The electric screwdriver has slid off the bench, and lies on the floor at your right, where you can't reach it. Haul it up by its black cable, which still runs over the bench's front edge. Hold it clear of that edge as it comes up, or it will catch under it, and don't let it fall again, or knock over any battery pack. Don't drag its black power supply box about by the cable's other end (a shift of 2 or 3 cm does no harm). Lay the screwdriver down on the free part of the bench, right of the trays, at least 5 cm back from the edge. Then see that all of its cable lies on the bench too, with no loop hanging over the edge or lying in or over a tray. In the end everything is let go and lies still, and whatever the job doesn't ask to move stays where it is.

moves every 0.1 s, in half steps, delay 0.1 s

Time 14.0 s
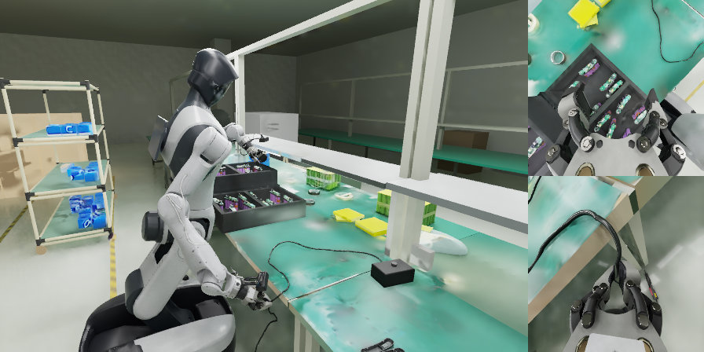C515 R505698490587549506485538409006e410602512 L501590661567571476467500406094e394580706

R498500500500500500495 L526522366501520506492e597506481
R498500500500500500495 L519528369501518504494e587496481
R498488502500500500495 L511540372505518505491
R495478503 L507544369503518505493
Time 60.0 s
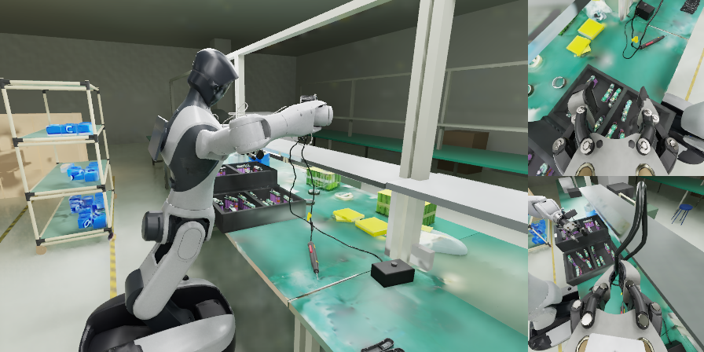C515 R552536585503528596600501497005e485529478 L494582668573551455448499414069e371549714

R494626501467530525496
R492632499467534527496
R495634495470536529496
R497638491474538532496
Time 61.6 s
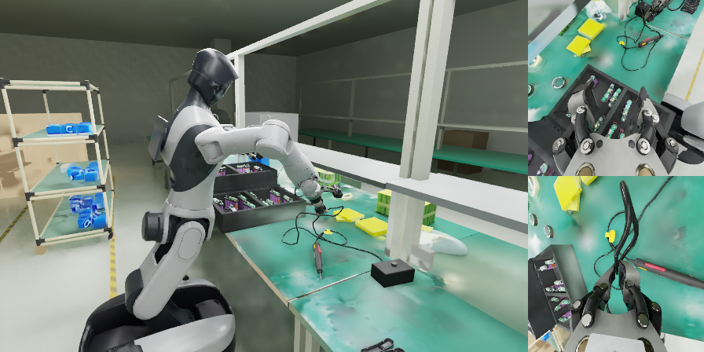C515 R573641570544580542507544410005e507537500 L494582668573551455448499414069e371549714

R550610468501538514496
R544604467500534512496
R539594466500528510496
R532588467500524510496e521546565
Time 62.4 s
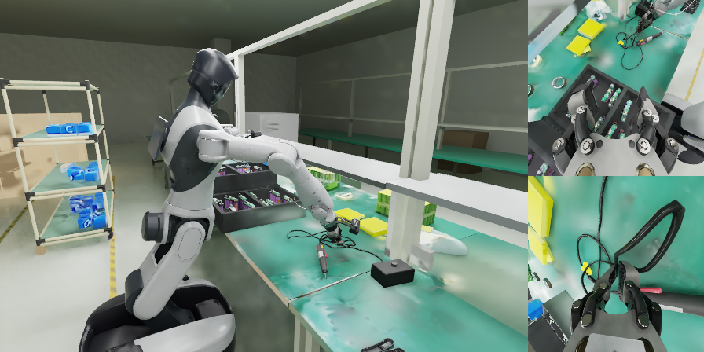C515 R590671560548583527467546418006e516555521 L494582668573551455448499414069e371549714

R497520491
R493512495
R491510496
R493508495
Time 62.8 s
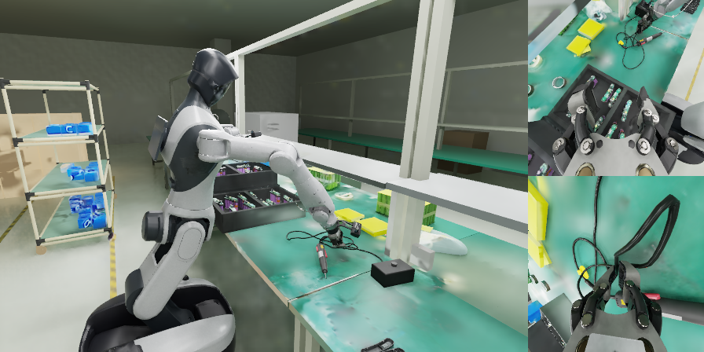C515 R591673560548584527467545417005e517556526 L494582668573551455448499414069e371549714

R492508497
R492508497
R492508497
R494504497
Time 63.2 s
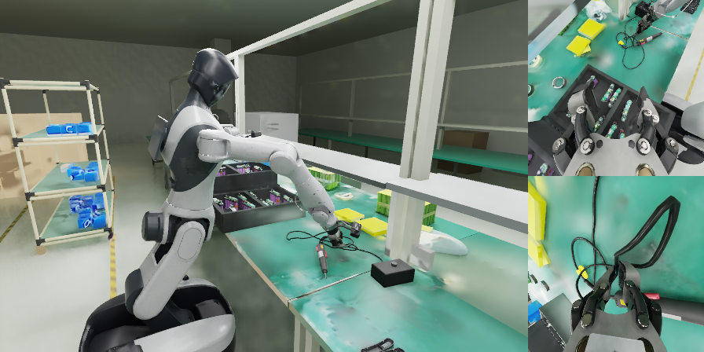C515 R590673559547584527467545417005e517556526 L494582668573551455448499414069e371549714

hold
hold
hold
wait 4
R502500500500502500540
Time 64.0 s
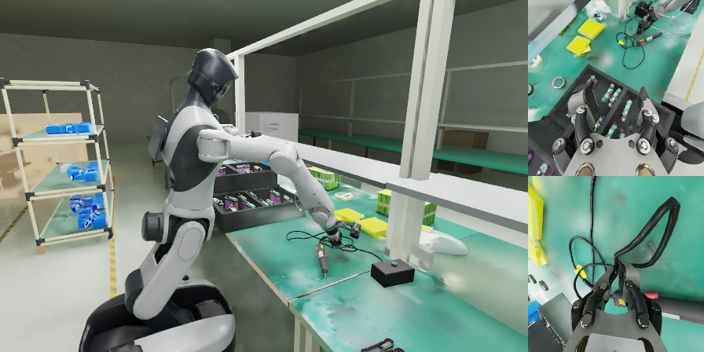C515 R590674559547584526467545417005e517556526 L494582668573551455448499414069e371549714

R502500500500502500540
R502500500500500500535
R502498500500500498515
hold
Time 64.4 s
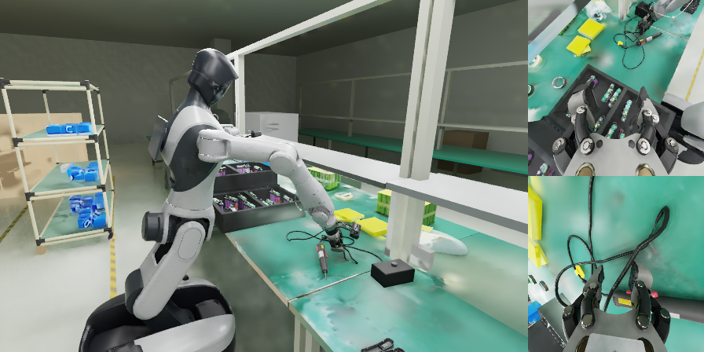C515 R589674559547584526466545417049e517556526 L494582668573551455448499414069e371549714

hold
hold
hold
R498490498
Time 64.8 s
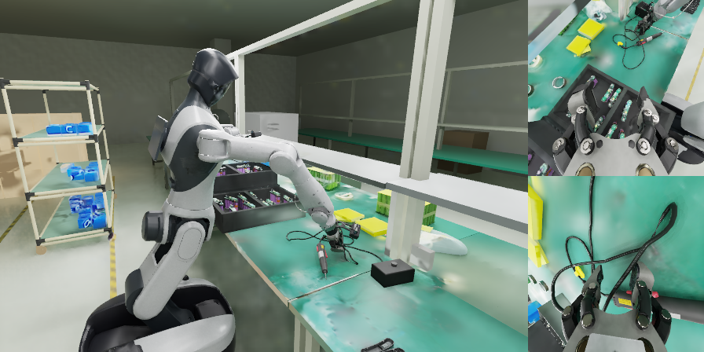C515 R589674559547584526466545417050e517555525 L494582668573551455448499414069e371549714

R493482495
R480462486
R469444480
R463426477e490416455
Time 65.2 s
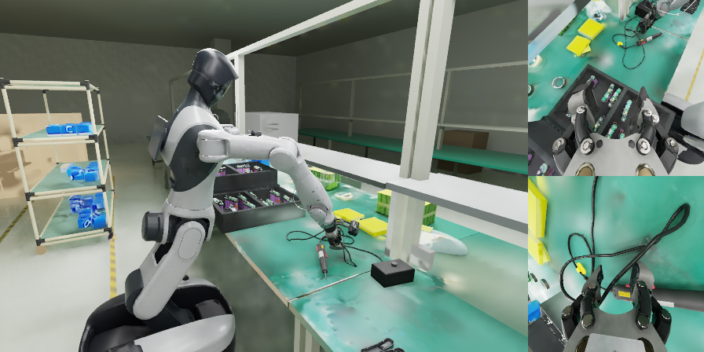C515 R586669557547584526467544417050e517549521 L494582668573551455448499414069e371549714

R458416476e481412450
R456410476
R455410478
R455410478
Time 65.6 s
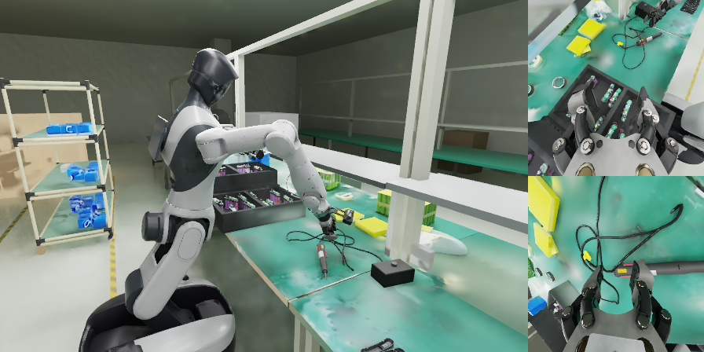C515 R576650552547585526467544417050e511531509 L494582668573551455448499414069e371549714

R455410478
R460418483
R466426486e444468437
R477450490e457484454
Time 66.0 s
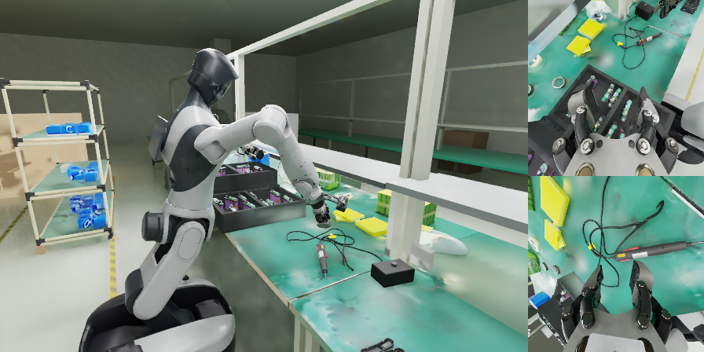C515 R568636547547585525466543416050e503521499 L494582668573551455448499414069e371549714

R486468498
R490486498
R496496501
hold
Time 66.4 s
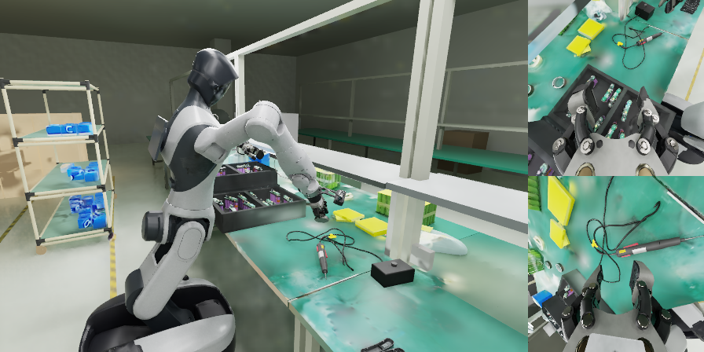C515 R566630546548584526466545417050e498519493 L494582668573551455448499414069e371549714

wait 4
R504508513494498499500
R510516524490494498500
R525532553481488493500
R536546571472486489500
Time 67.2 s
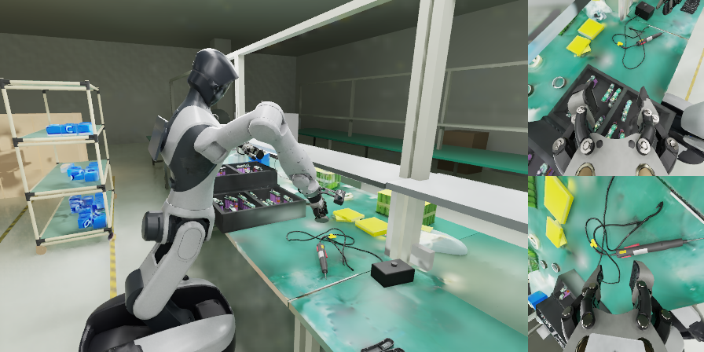C515 R568633550548584523469541414050e501520499 L494582668573551455448499414069e371549714

R535556588467480490500
R539560590465480490500
R540560584469482490500
R537560580473482491500
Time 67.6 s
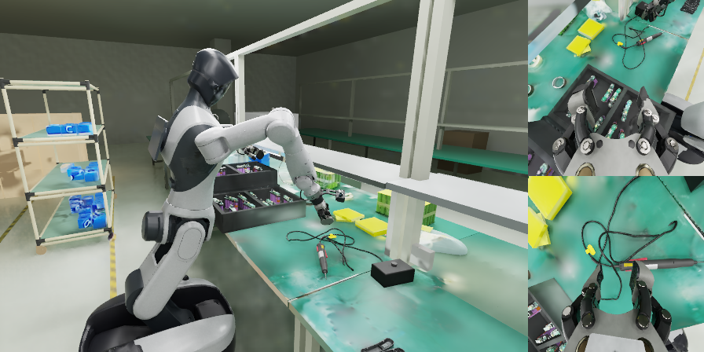C515 R577643565554584509482522404050e514526522 L494582668573551455448499414069e371549714

R538558558479488492500
R537558543487492494500e512566567
R532554524492494497500e506560546
R530550514
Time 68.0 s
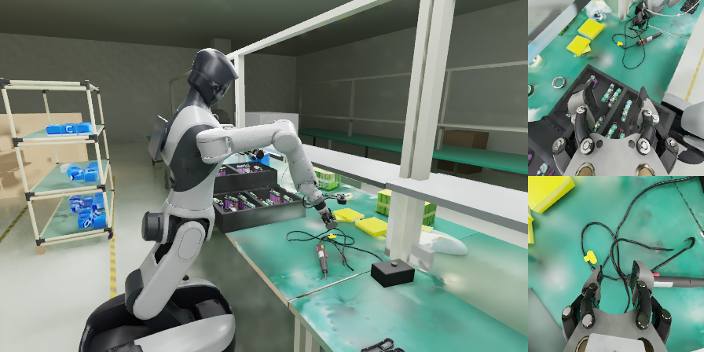C515 R585654575557582503490510401050e518537539 L494582668573551455448499414069e371549714

R523534508498498500495
R513522504498500500495
R507510505500500500460
R503502505500500500460
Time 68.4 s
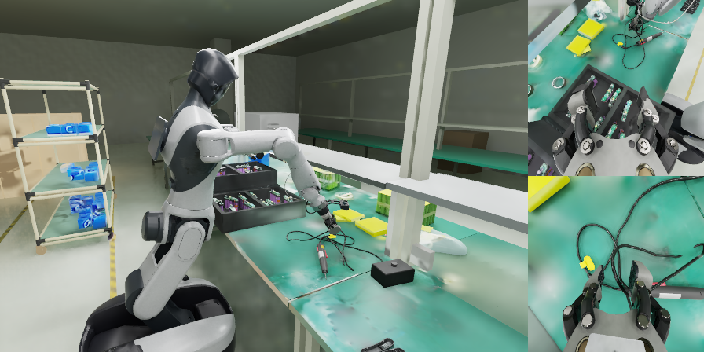C515 R589660576557582502491508401032e519544544 L494582668573551455448499414069e371549714

R501498504500500498468
R499500504500500498488
R497500504500500500495
hold
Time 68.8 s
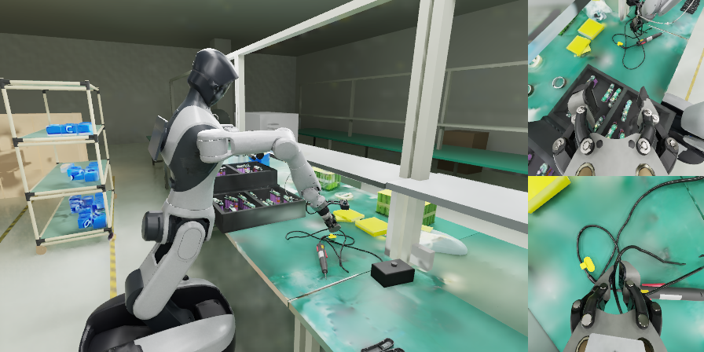C515 R589660576558582501491508401005e519545544 L494582668573551455448499414069e371549714

hold
hold
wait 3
R506504489506504499496
R510508477510508500496
